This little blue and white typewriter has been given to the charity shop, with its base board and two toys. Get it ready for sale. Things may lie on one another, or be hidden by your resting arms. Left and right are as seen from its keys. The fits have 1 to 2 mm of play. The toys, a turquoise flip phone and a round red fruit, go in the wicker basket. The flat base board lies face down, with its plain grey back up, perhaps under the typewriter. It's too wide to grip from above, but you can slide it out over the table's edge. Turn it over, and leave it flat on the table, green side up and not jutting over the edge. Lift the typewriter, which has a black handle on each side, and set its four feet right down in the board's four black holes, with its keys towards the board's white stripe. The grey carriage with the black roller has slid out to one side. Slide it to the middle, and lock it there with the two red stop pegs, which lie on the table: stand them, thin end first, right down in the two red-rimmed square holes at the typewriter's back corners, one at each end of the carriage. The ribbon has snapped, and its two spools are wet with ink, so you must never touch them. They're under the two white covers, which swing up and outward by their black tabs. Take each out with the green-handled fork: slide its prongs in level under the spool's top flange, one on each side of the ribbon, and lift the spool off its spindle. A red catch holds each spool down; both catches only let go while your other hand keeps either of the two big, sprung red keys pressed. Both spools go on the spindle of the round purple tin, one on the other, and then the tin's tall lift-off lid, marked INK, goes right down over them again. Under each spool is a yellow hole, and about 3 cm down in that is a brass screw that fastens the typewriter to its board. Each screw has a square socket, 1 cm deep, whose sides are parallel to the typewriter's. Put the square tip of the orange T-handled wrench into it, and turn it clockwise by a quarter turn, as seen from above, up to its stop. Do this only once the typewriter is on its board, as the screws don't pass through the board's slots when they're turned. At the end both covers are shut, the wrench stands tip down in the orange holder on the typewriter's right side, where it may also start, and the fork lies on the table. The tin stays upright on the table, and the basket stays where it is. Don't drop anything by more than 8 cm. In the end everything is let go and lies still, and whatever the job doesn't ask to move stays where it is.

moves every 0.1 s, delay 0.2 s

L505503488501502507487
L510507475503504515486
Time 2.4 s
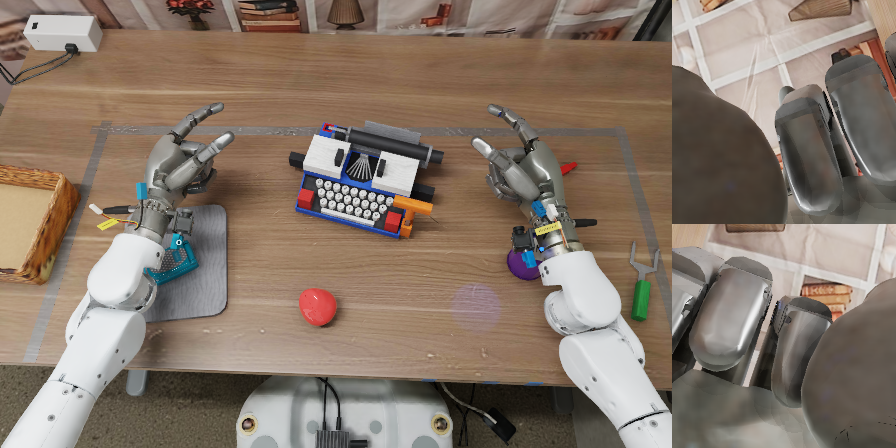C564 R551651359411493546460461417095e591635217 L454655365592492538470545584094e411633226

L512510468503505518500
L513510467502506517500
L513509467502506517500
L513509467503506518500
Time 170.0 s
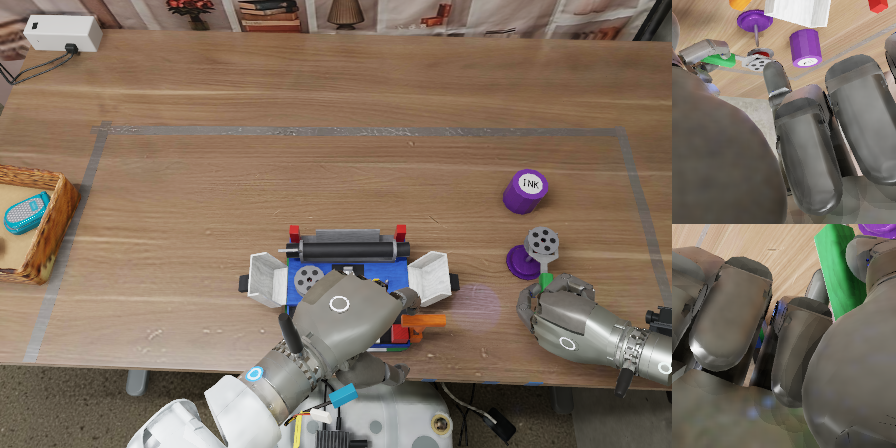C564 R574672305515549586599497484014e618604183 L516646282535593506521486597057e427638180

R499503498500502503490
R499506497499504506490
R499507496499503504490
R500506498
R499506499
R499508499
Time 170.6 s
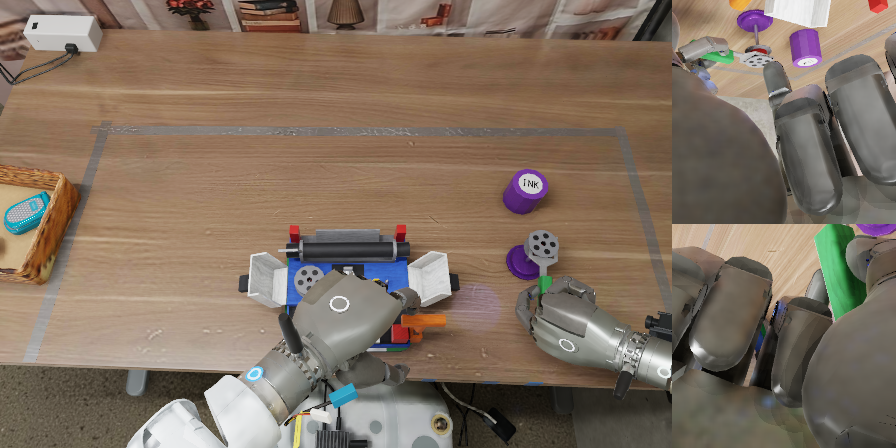C564 R574674305516550585598502481014e617606182 L515646282535593506521486597057e427638180

R499508499
R500508500
R500505500
R499502500
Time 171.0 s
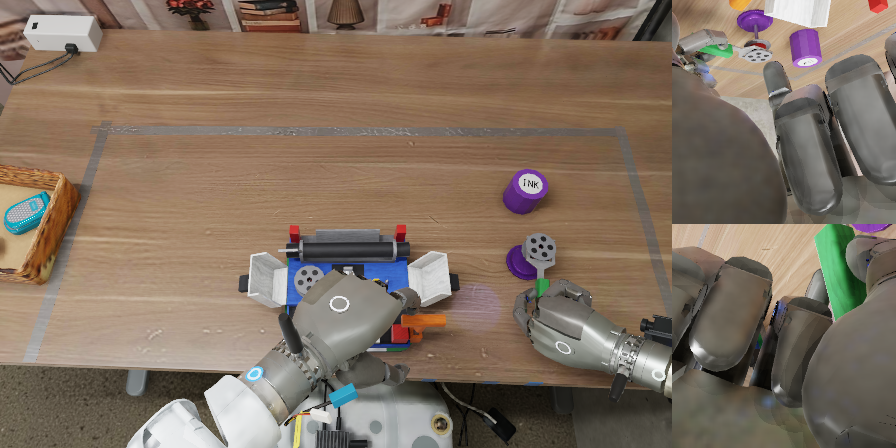C564 R574677304516550585598502481014e617606182 L515646282535593506521486597057e427638180

hold
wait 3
R500510500
R500520500
R500526499
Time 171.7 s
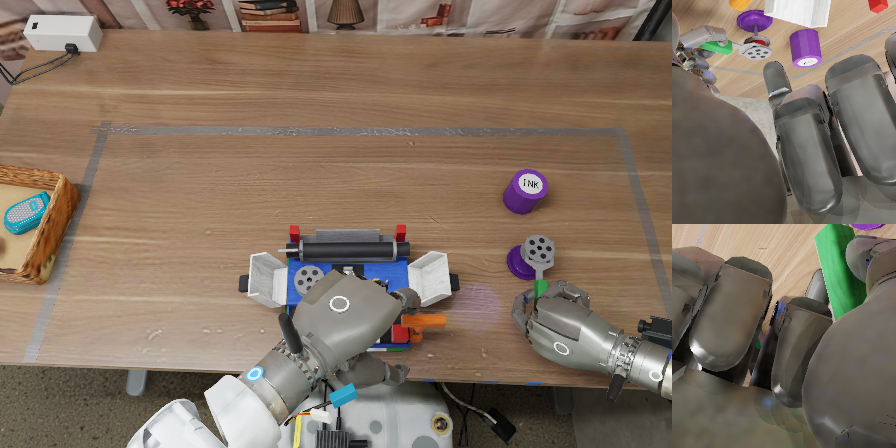C564 R574678305516549585598502481014e616607182 L515646282535593506521486597057e427638180

R499526499
R499516499
R498506499
R497500489
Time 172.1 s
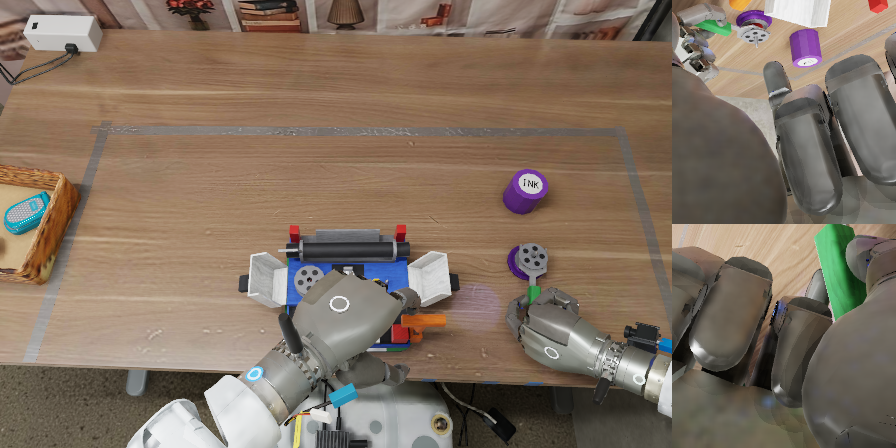C564 R574687304516550585598502480014e615609183 L515646282535593506521486597057e427638180

R497500481
R497501477
R499500486e502492491
R499500489e503492494
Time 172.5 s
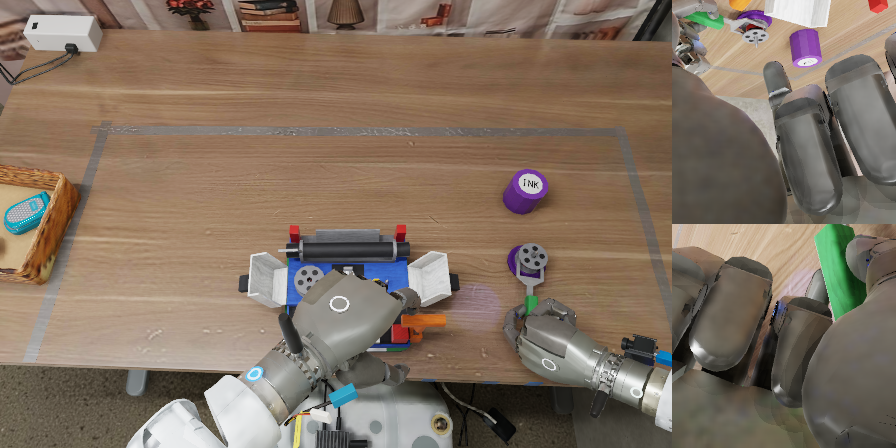C564 R573687299516550585598502481014e615608180 L515646282535593506521486597057e427638180

R499499489
R498500488
R499500491
R499500492
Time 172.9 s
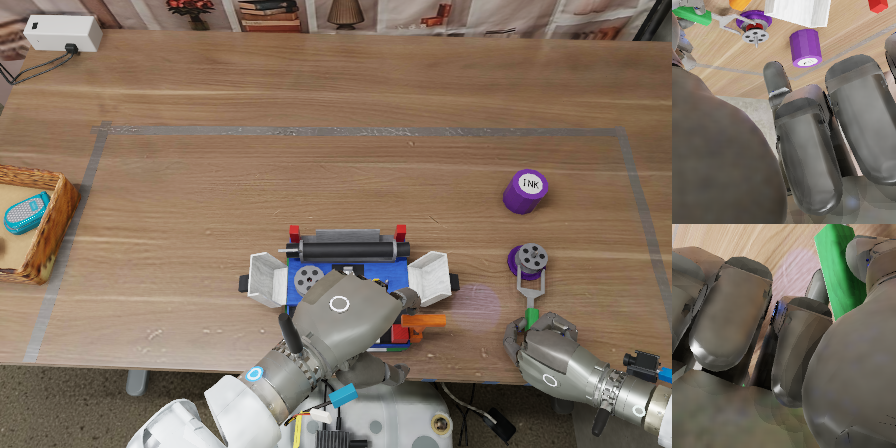C564 R573687295516550585598502481014e615606176 L515646282535593506521486597057e427638180

R499500492
R499499492
R499499493
R500499496
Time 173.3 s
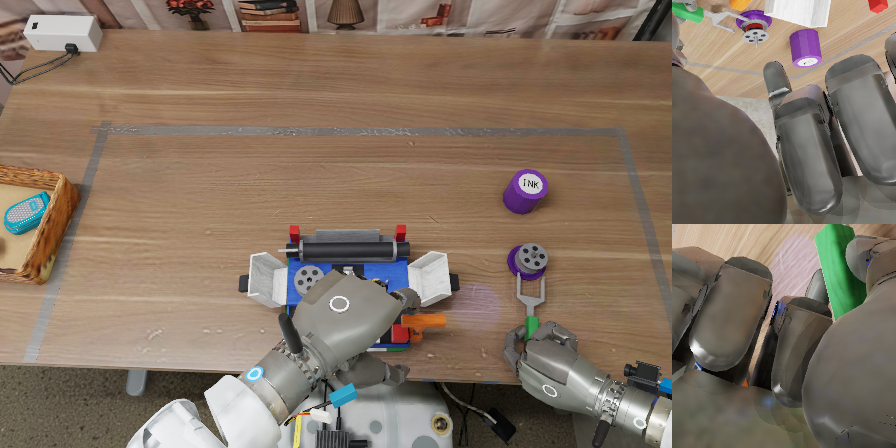C564 R572687292516550585598502481014e615605174 L515646282535593506521486597057e427638180

hold
hold
hold
hold
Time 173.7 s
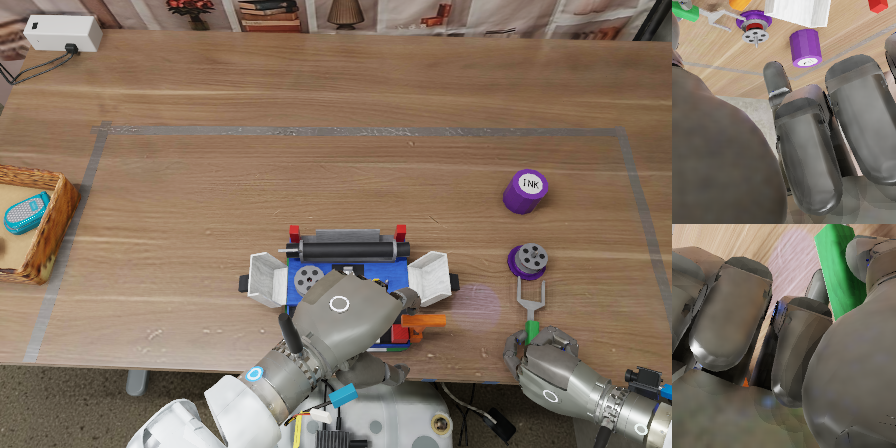C564 R572687291516550585598502480014e615604172 L515646282535593506521486597057e426637178

R497488497500499500490 L488507496500496497500
R493476494 L475514492500493494500
R493473493500498500490 L471521489498493495500
R490476490500497500490 L469522489498493496500
R486479486500496500490 L468522488499492495500
R483481485499496500490 L470523488498493495500
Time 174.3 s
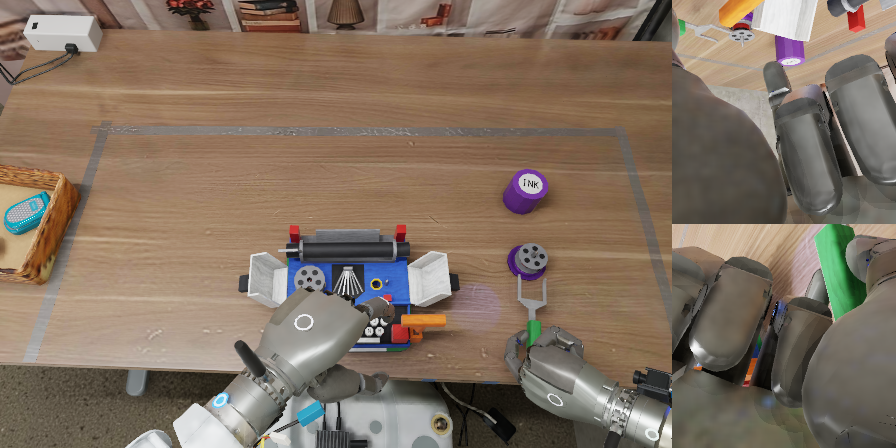C564 R569678289514550585599502483014e615600169 L506650279543589510510484598057e421630166

R480488481499495500490 L470523488497493495500
R476492478500494500490 L469522489499493495500
R474496475500494500490 L469522488499493496500
R473498474500494500490 L470523488498493496500
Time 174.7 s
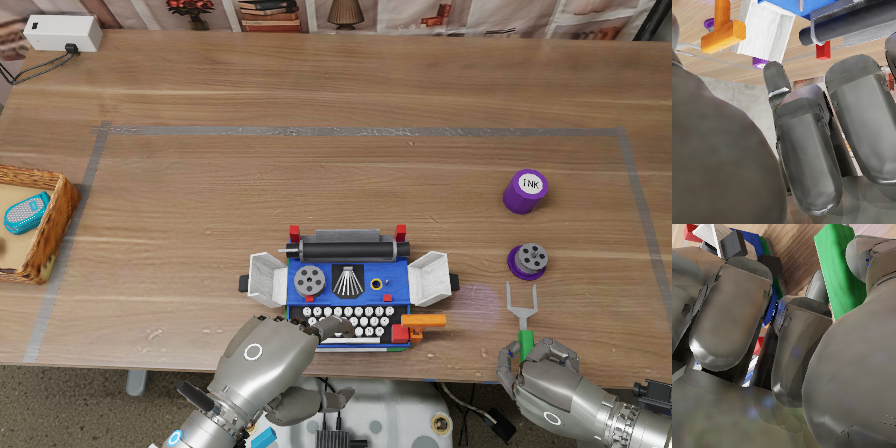C564 R561672282508550586599502490014e615596165 L495656275551585515498484599057e416620155

R472500473499494500490 L471521489498493495500
R471501471498494501490e501488493 L471521490498493495500
R480501480499496501490 L480515493498495497500
R479501481499496500490 L480515493499495497500
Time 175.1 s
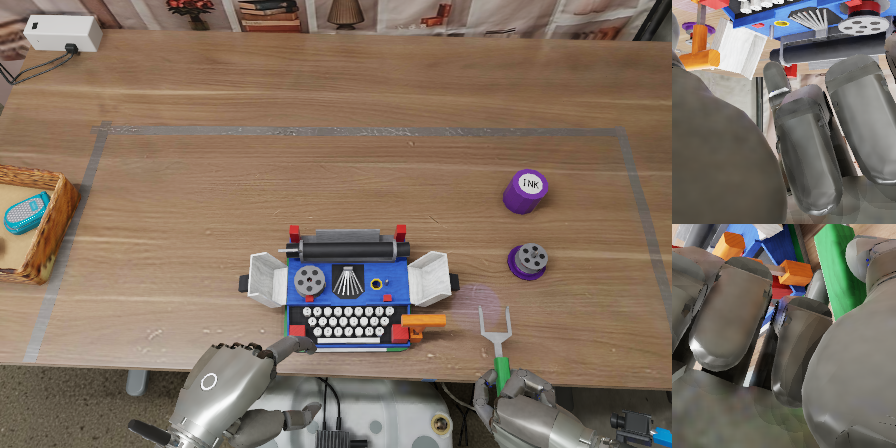C564 R551671272501550587600502498014e615593162 L484663271556581519488485598057e415612149

R474501479499495500490 L476515492500494495500
R467501475499493501490 L470521489498493495500
R479501483499496501490 L481515492498495497500
R477501487499496501490 L492507497
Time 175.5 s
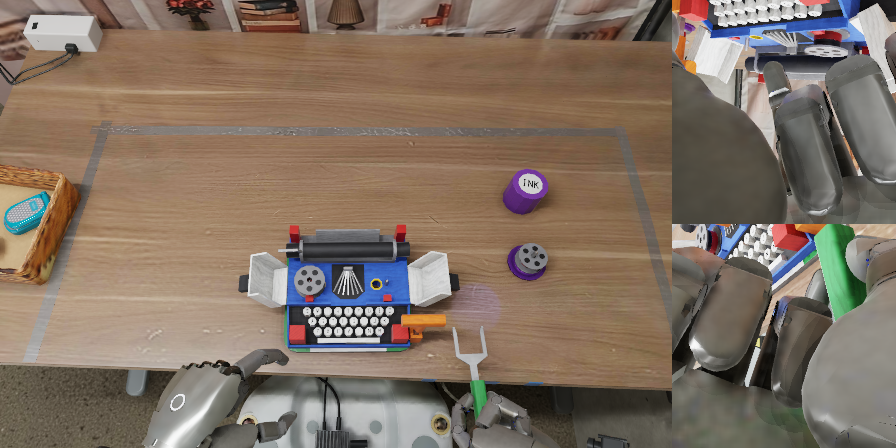C564 R541671265495550586600501505014e615591161 L475669268560577523479487597057e415609146

R470501488500495500490
R463500485500494501490
R475499490499496501490
R475500495499495500490e507508520
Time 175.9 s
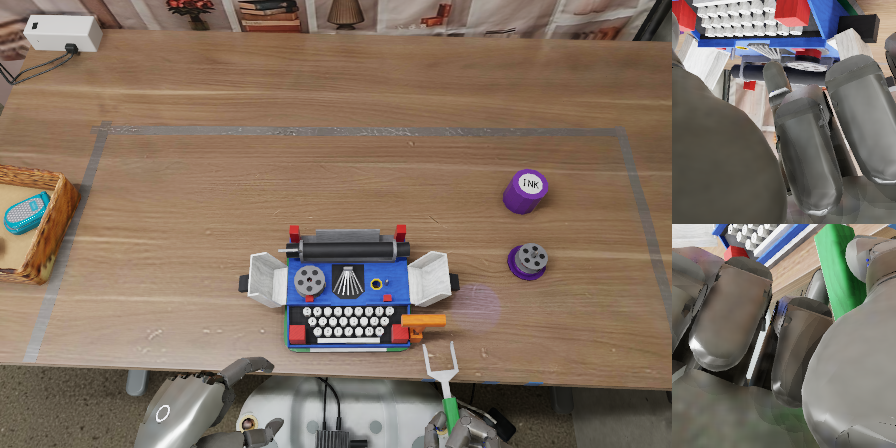C564 R531672260490550586599502511014e617592165 L473670267560577523478488597057e415608145

R468500500500494500490
R462499500500493501490
R464499507500493501490
R466499515500493500490
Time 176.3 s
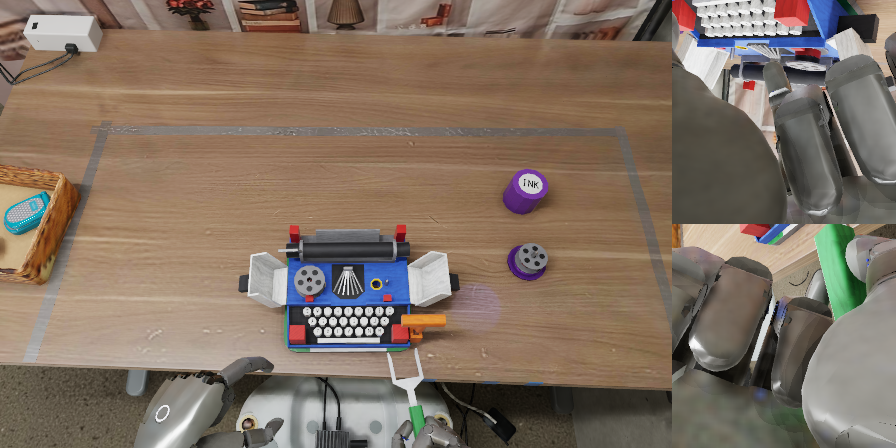C564 R520672259484551584598502517014e618597174 L473670268560577523477488597057e415608145

R469498519501493500490
R471498524502493500490
R476500526501495500490
R480500525501496500490e490524535
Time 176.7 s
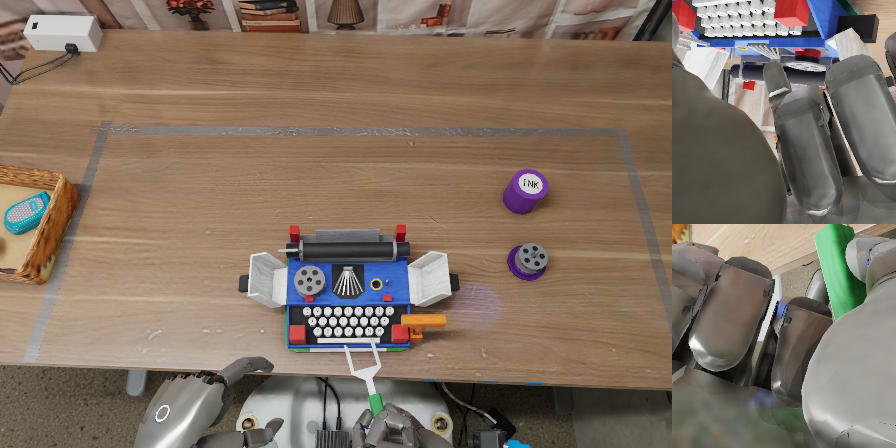C564 R508672265476551582596502526014e617607189 L473670267560577523477488597057e415608145

R484499519501496500490e492516529
R489501516
R491503513500498500490
R493503511
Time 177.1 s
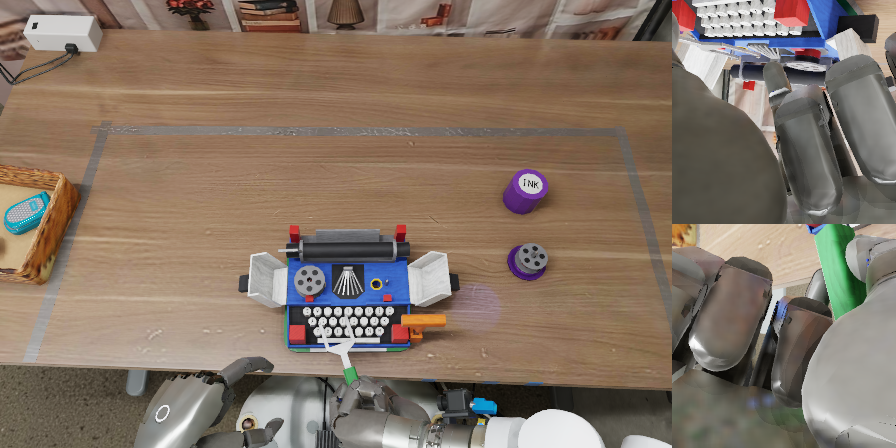C564 R501672273473551582595502531013e614616200 L473670267560577523477488597057e415608145

R495503509
R496503507500499500490
R496503505
R496503506
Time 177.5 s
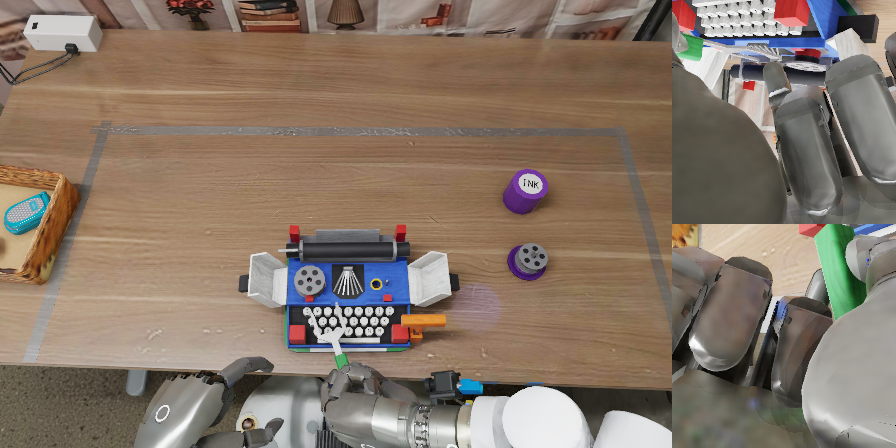C564 R499673277471550581595502532013e611619204 L473670267560577523477488597057e415608145

R496503506499499500490
R497502504
R499501502
hold
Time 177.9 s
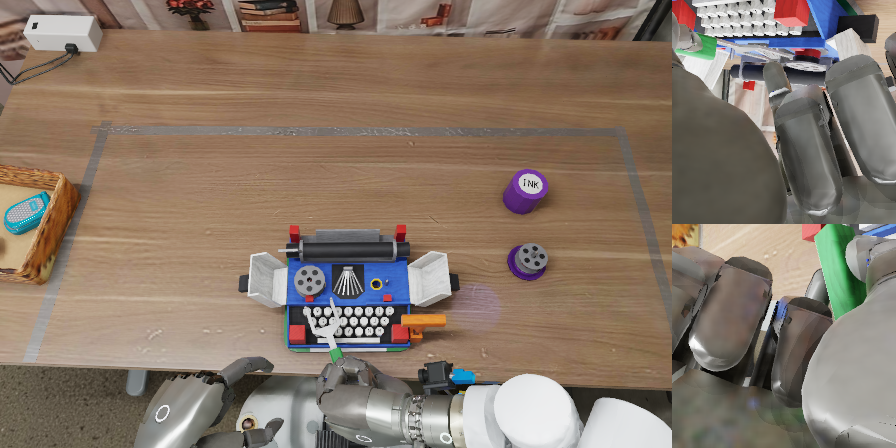C564 R498673279471551581594502533013e610621206 L473670267560577523477488597057e415608145

R500502499
R500502499
hold
hold
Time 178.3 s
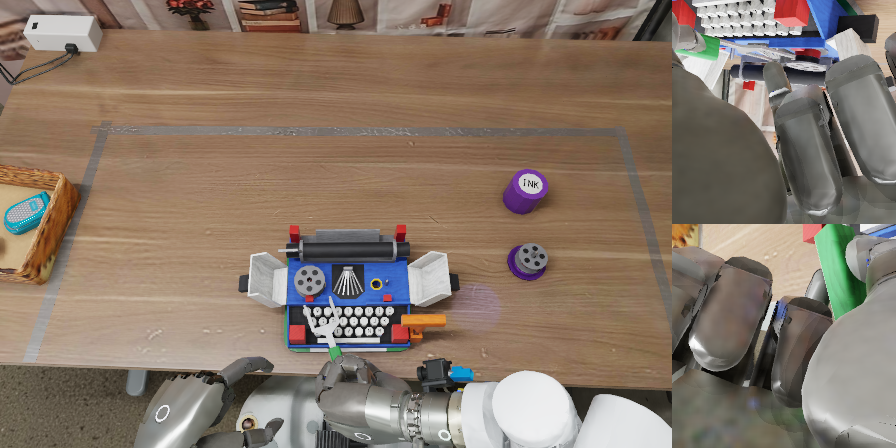C564 R497673279470551581594502533013e609621207 L473670267560577523477488597057e415608145

hold
R500501502 L505503514502499503460
R500502503501499500490 L510506528504499506460
R499502504 L514504535505498506468
R499502503 L510501524504499503483
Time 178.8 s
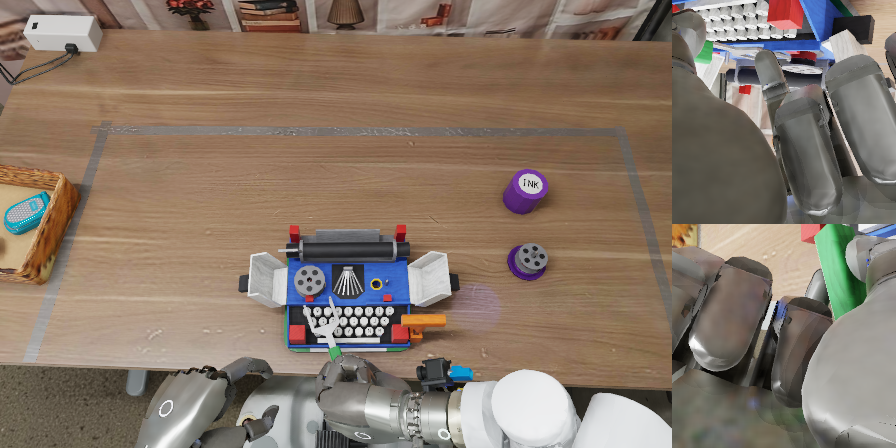C564 R497674279470551581594502534013e609621207 L474672272555579526477485596017e416612147

R499502503501499501490 L510502523504499502500
R499502504 L510507529504498505500
R500503504 L512505531504498505500
R499501507 L514508528504499504500
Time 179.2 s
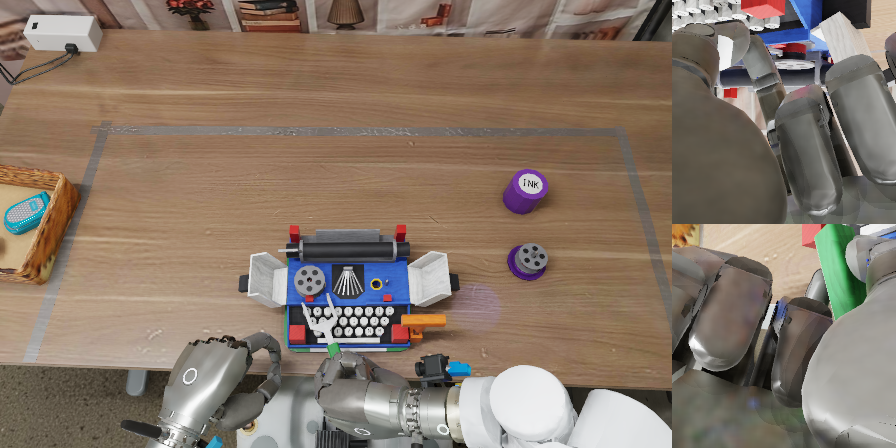C564 R497675281469550581594503535013e609622208 L478675283549581531476478595000e420620153

R497499509 L512512524503499503500
R497499508 L509510517502499502500
R497500510 L505507509
R496500513 L503507502
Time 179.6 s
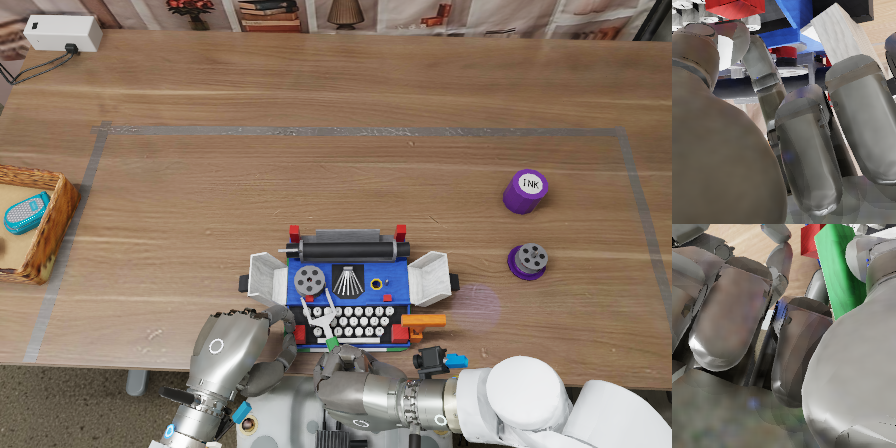C564 R496675283469550581594503535013e608623210 L482678293544583535476473593000e424627160

R496500514 L501507499
R496499512 L502506498
R496500509 L502506498
R498500506 L501504498
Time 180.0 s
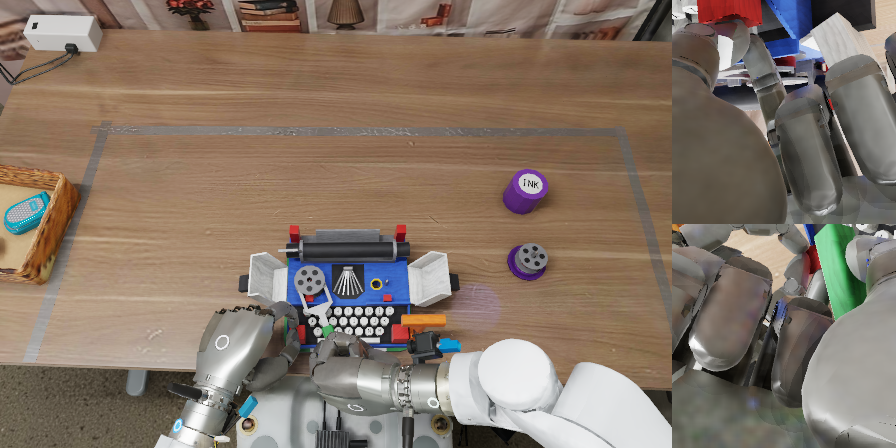C564 R495675288469550581594503535013e606624213 L482680293544582536476472593000e425629161

R498500505 L501504498
R498500506 L501504498
R498500508 L501506497
R498500508 L501506497
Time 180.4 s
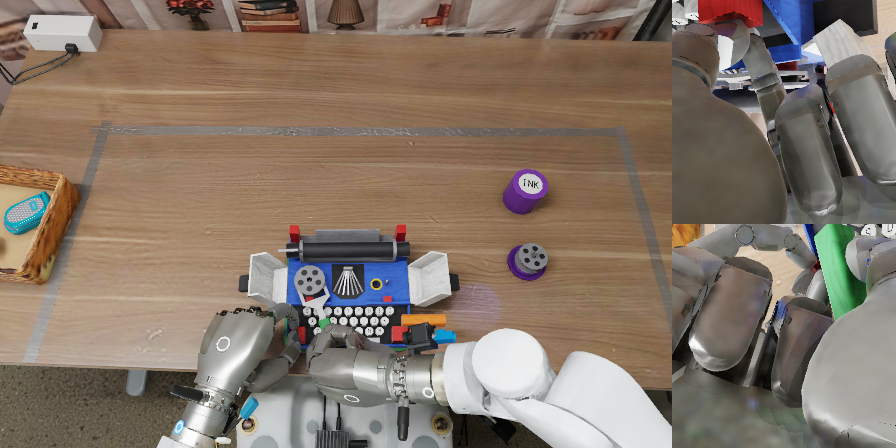C564 R493675290469550581594503535013e604625215 L482681293544582536476472593000e425629162

R499500505 L501505497
R499500502 L501503498
L501503498
L501503498
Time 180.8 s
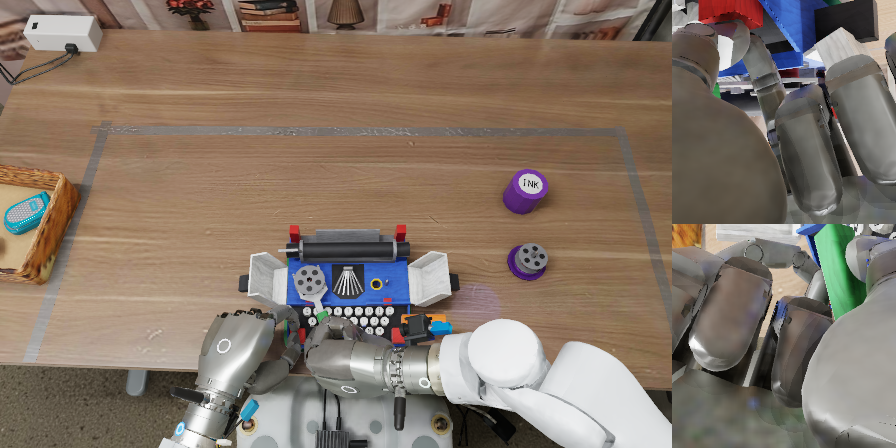C564 R493675292469550581594503535013e603626217 L482682293544582537476472593000e425629162

L501503498
L501502499
L501502499
L501502499
L501502499
L501502499
L501502499
L501502499
L501502499
R500497500 L501502499
R500494500 L501502499
R500490501 L501502499
R500489502 L501502499
R500485502 L501502499
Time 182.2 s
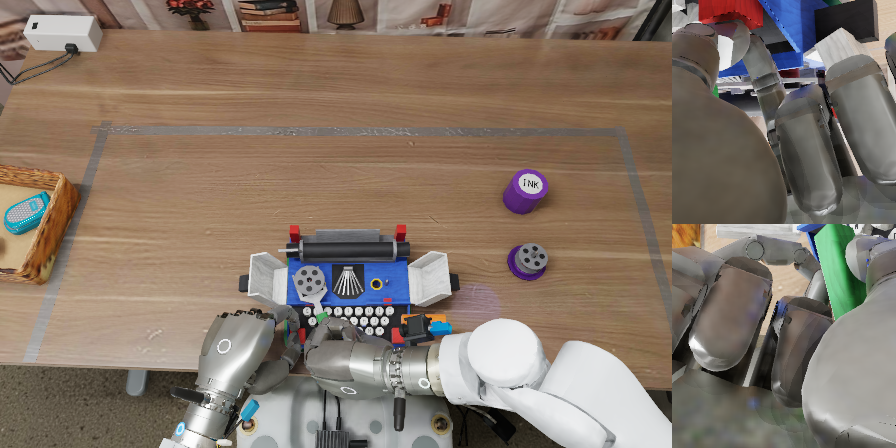C564 R493674292469550581594503535013e603626217 L482682293544582537476472593000e425629162

R500480502 L501502499
R504470504502501501490 L501495500
R508463505502503501490 L501488502
R509468505502503500490 L500486503
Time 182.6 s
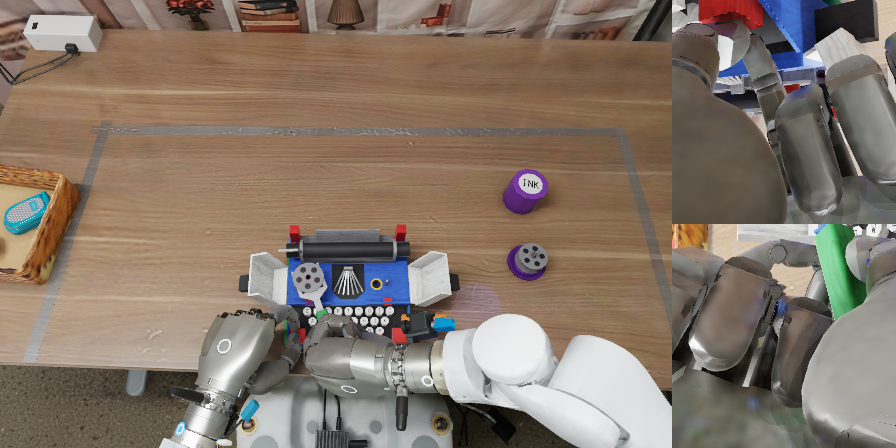C564 R493667291469550580594503535013e604625218 L482682293544582536476472593000e425628161

R520472506502505500490e512490497 L507478497500503501540
R532472507501507500490e519484490 L515470490499506503540
R540481511502507499490 L521466491499507503540
R540490511502507500490 L523469493499507503524
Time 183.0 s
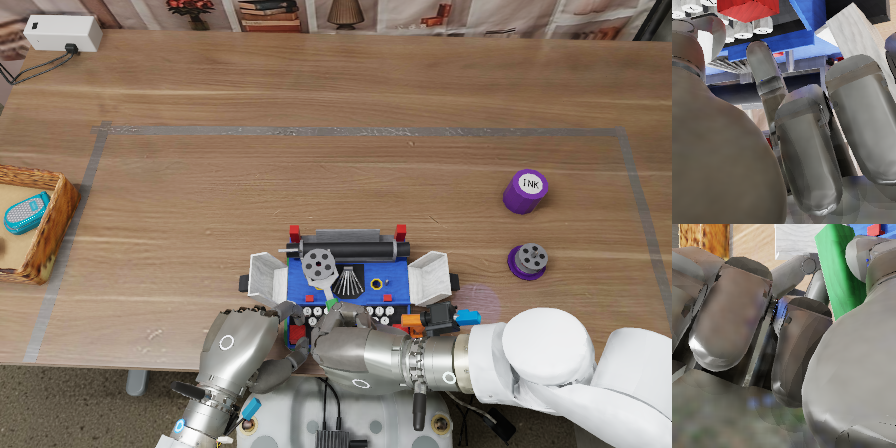C564 R500655292473550582596504529013e607622216 L485675291543584532481474595034e424628160

R539496507500507500490 L523471494499508503511
R538499505500506500490 L523471495499508503500
R539499507500506500490 L523472497499508503500
R540501506500506499490 L524471497499508503500
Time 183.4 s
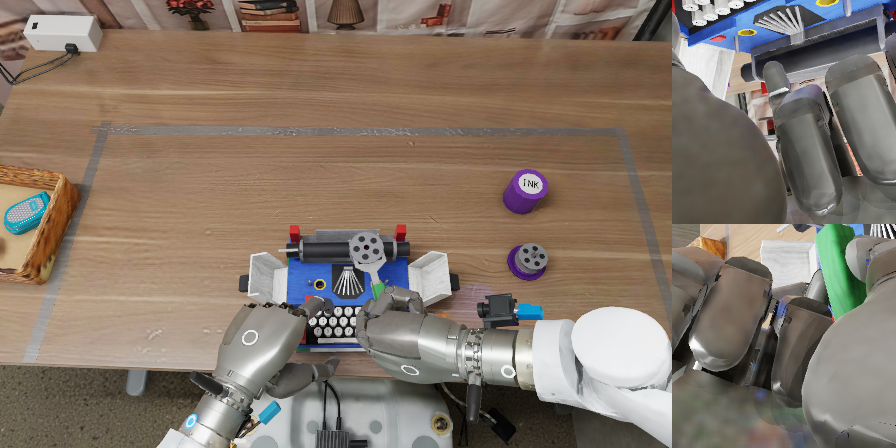C564 R515652296480549585598504521013e614616208 L495667287541588523493478597057e423628161

R527501505500504499490e509486485 L515478499501505501500
R527501504500505500490e508486485 L516478499501505501500
R533500505500505500490 L520478496499507503500
R539501506500506499490 L525470496499508503500
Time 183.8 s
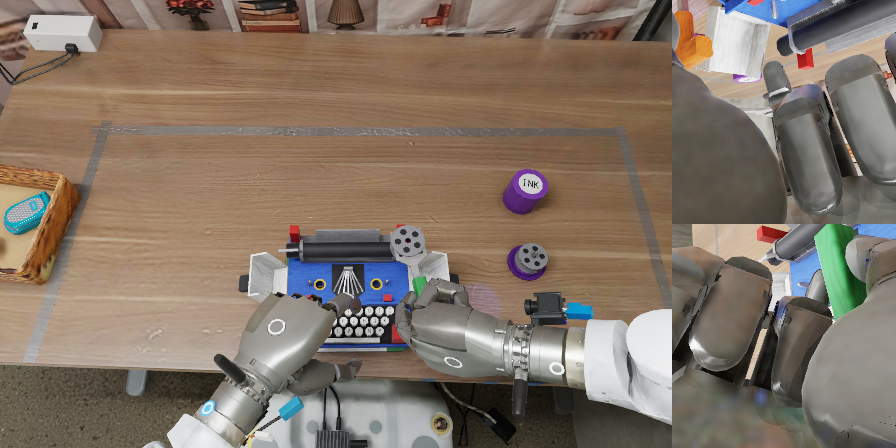C564 R527652298486549586599504515013e617610200 L502660284539590516503481598057e424630165

R527500505500505499490 L516477499500505501500
R526500504500504500490 L517477500501505501500
R532500504500505500490 L520477497499507503500
R539500507500507500490 L525470497499508502500
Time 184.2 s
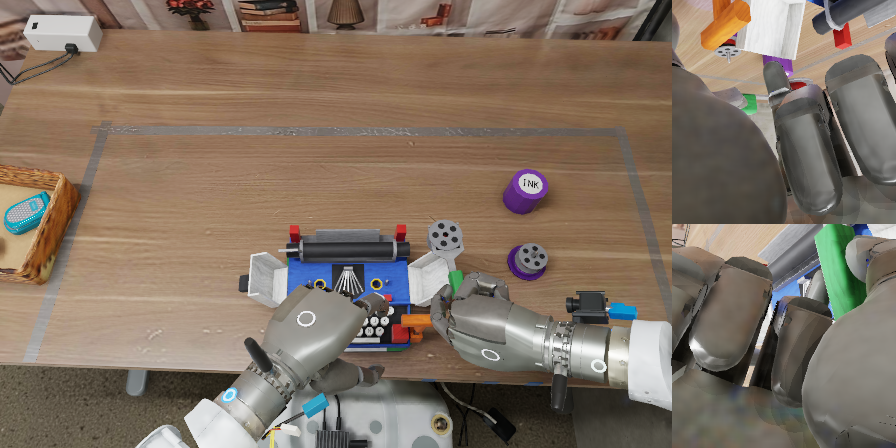C564 R538653299491549587600503509013e619607194 L509654282536593510513485598057e426634172

R526499505500504500490 L517477500501505500500
R527499505500504500490 L508486502
R532499505500505500490 L501494501
R539500507500506500490 L500495501
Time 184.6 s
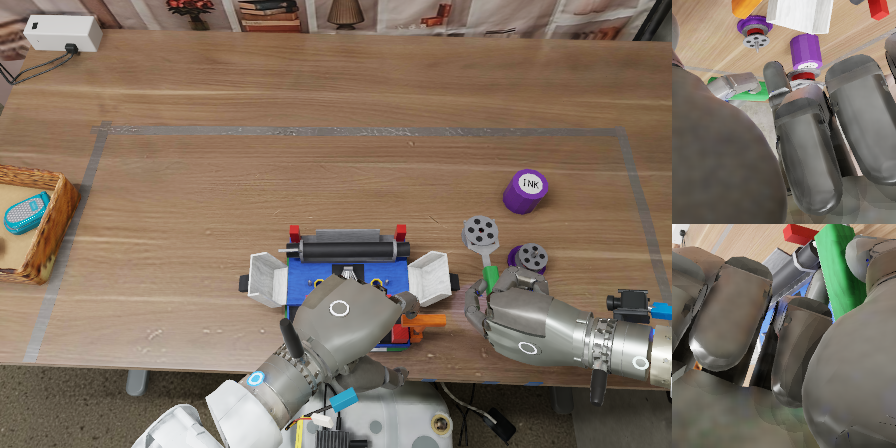C564 R550653301496549587600503503013e618606188 L516647281535594506520487597057e429638178

R526500505501504500490 L500495501
R525506505501505500490 L500496501
R528511504500506500490e500495490 L500496501
R530512504499506500490e501495492 L500497501
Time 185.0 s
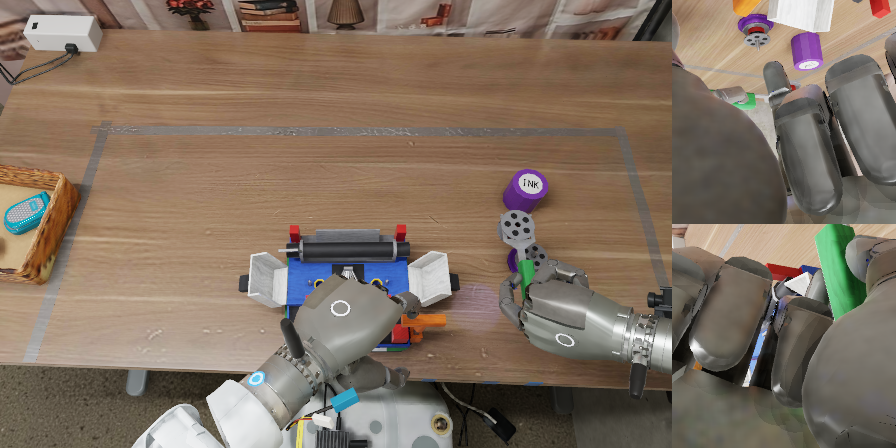C564 R562654303502549587600503496013e618606185 L516647281535594506520486597057e429638178

R523519502500505500490 L500498501
R516523502500505500490
R511525499499504500490
R507517500
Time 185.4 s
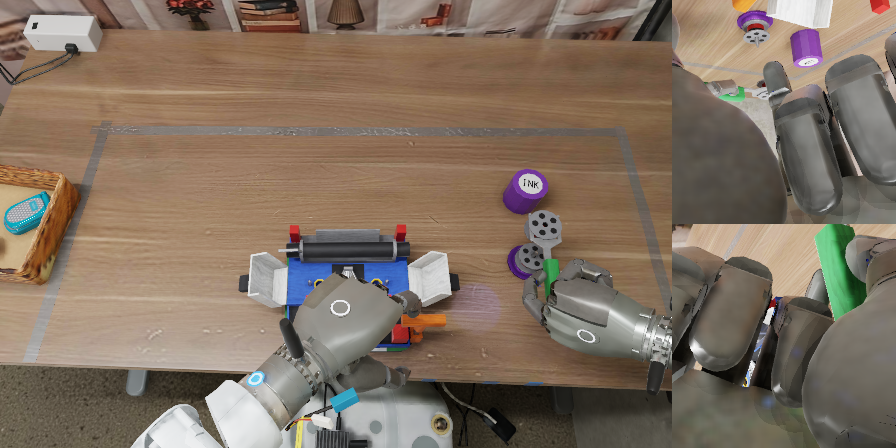C564 R572661305509549587599503488013e617606182 L516646281535593506520486597057e429638178

R504514500500502501490
R501513500
R501512499
R501509500
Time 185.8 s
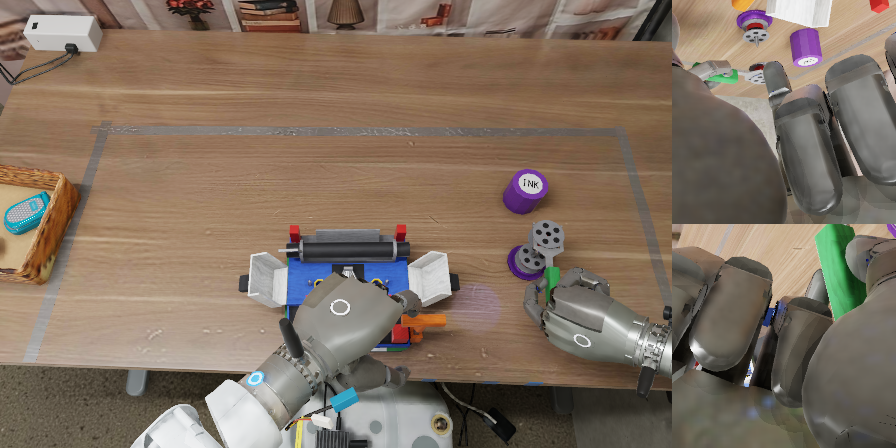C564 R574667305511549587599503485013e616607181 L516646281535593506520486597057e429638178

R501507501500501500490
R500507501
R500507501
R501507501
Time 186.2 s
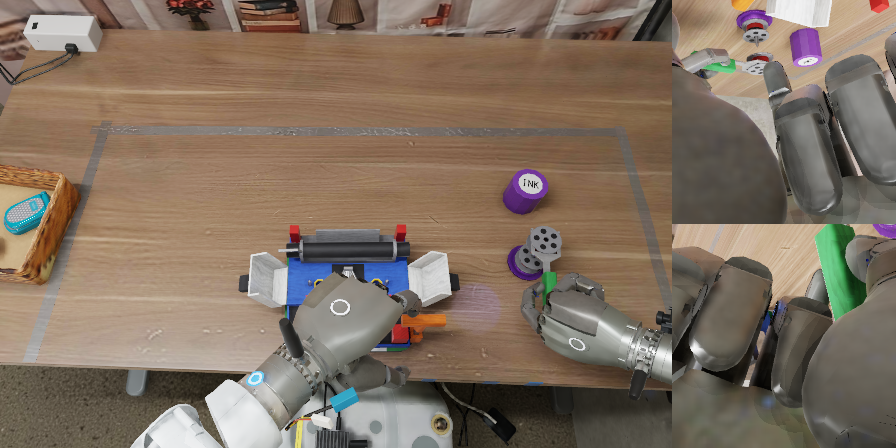C564 R575670305512549586599503485013e615608181 L516646281535593506520486597057e429638178

R501504501
hold
hold
hold
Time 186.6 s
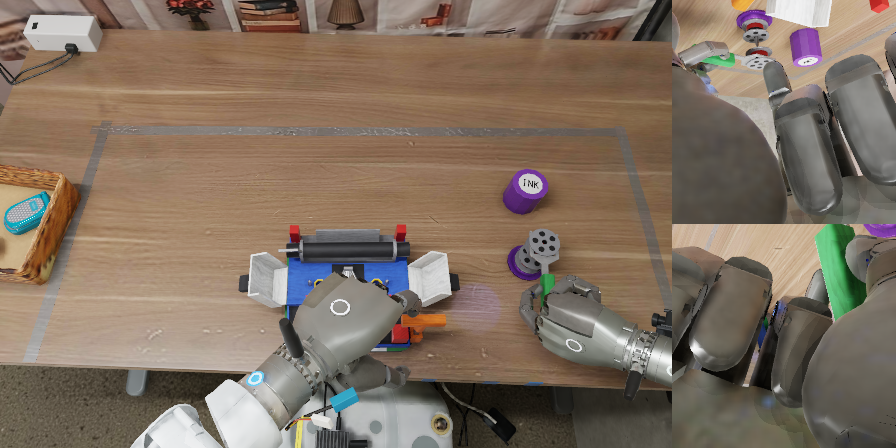C564 R575673305512549586599503484013e615609181 L516646281535593506520486597057e429638178

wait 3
R499502498500501502490
R499505497501502503490
R500507496501502502490
R500507496
R500507498
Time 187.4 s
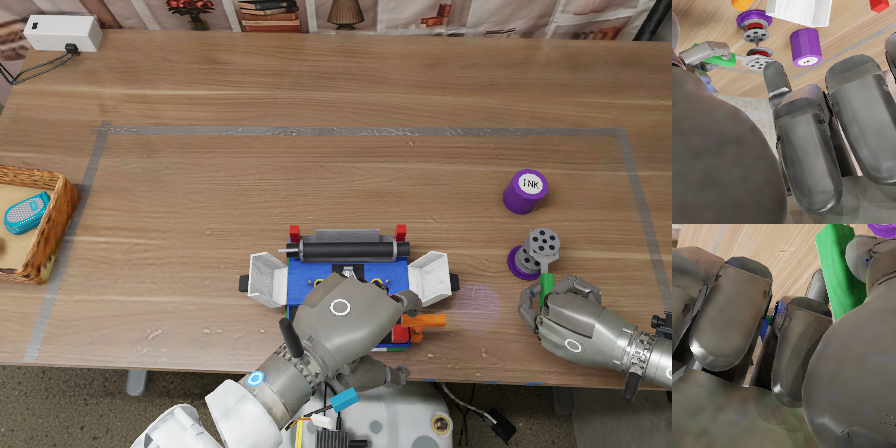C564 R575673305513548587598506483013e614610180 L516646281535593506520486597057e429638178

R500508499
R500508500
R500508500
R500505500
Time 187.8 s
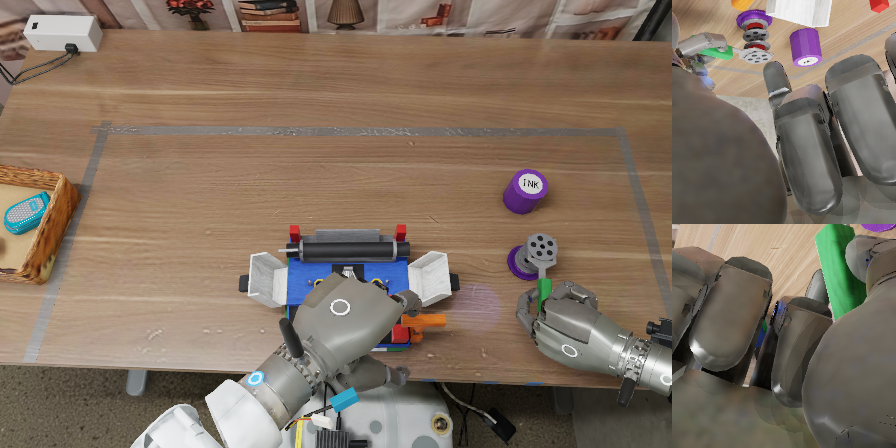C564 R575676304513548587598506482013e613611179 L516646281535593506520486597057e429638178

R500502500
hold
hold
hold
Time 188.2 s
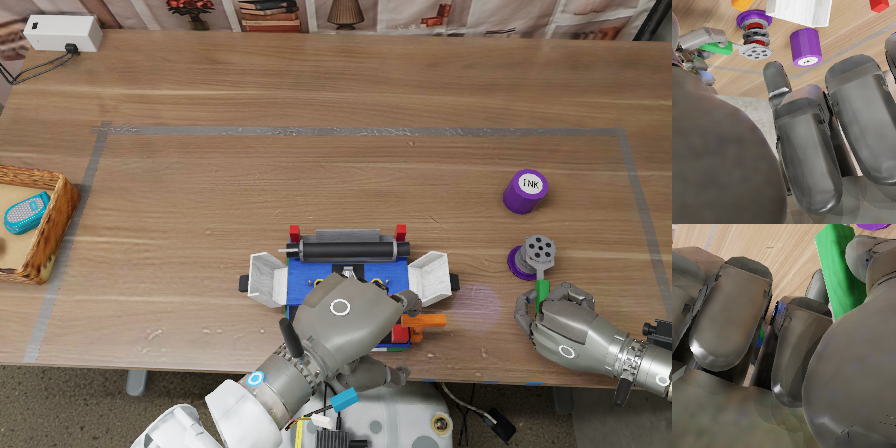C564 R575677304513548587598506482013e613611179 L516646281535593506520486597057e429638178

hold
R500509500
R500518500
R499514498
R499505499
R498500490
R497500481
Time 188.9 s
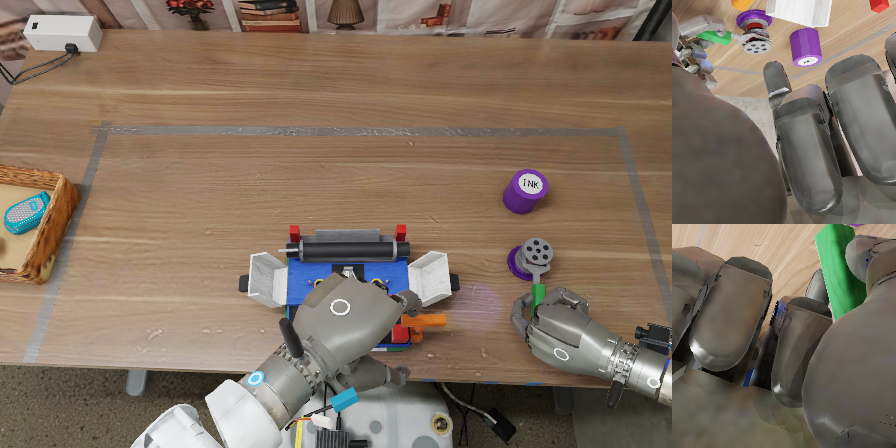C564 R575682304513548587598506482013e612612179 L516646281535593506520486597057e429638178

R496501477
R499500486
R499500490
R499499490
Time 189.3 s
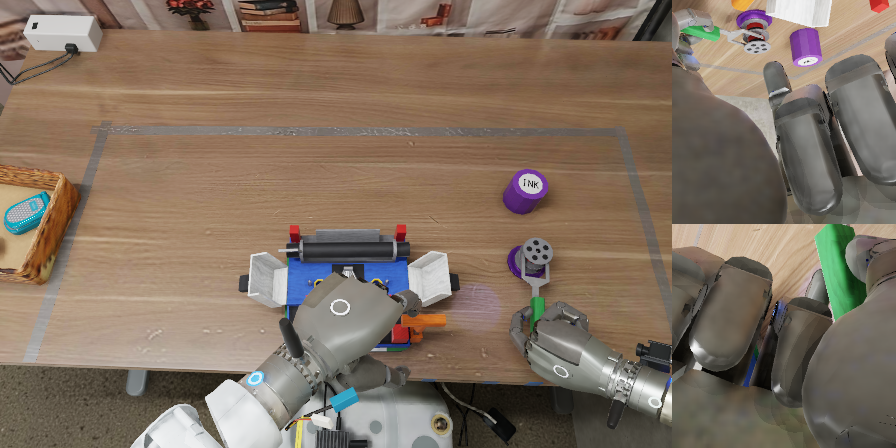C564 R573682298513548587598506482013e611611174 L516646281535593506520486597057e429638178

R499499489
R500500490
R500500492
R499500492e502493495
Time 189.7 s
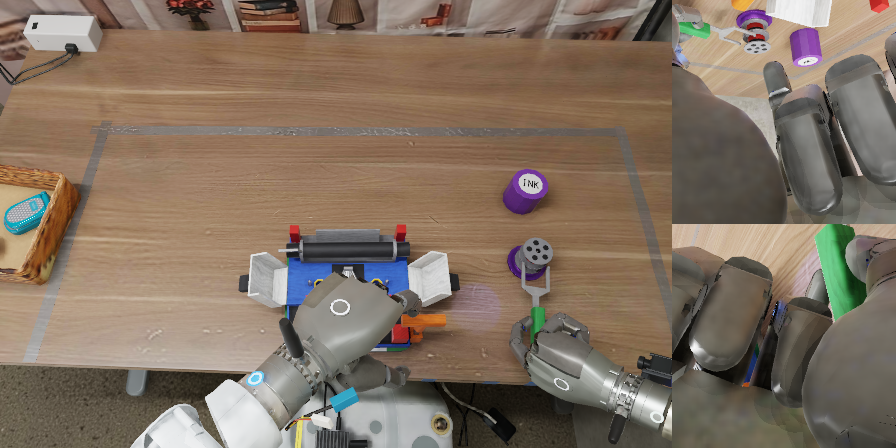C564 R573682294513548587598506482013e611609171 L516646281535593506520486597057e429638178

R499499492e502493495
R499499492
R500500496
R500499499
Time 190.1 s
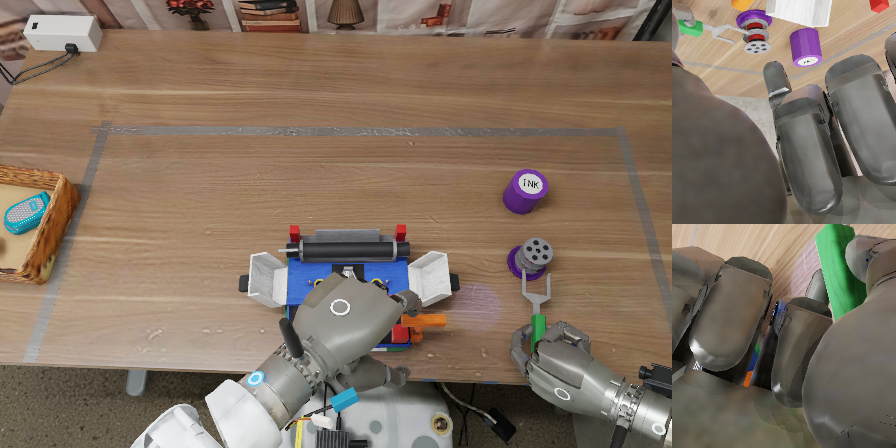C564 R572682291513548587598506482013e611607169 L516646281535593506520486597057e429638178

hold
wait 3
R510502491
R519503482
R529509490499500500490
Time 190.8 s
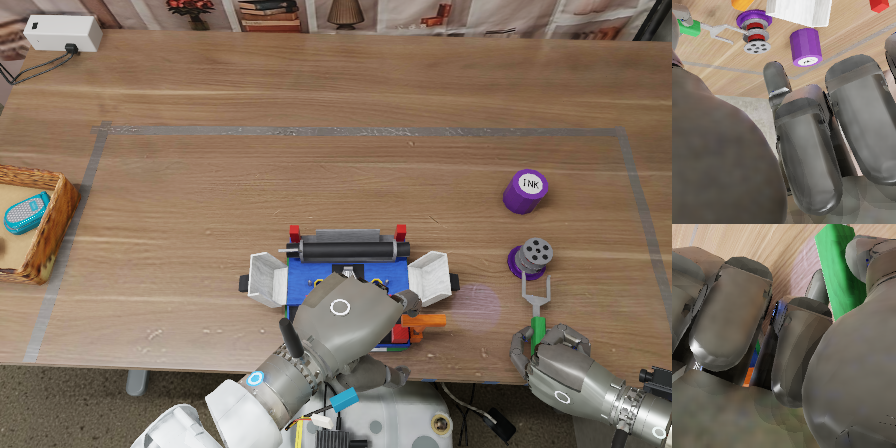C564 R573681290512548587598506483013e611607168 L516646281535593506520486597057e429638178

R532511503
R524507508
R518505509e510495514
R516507509e511494516
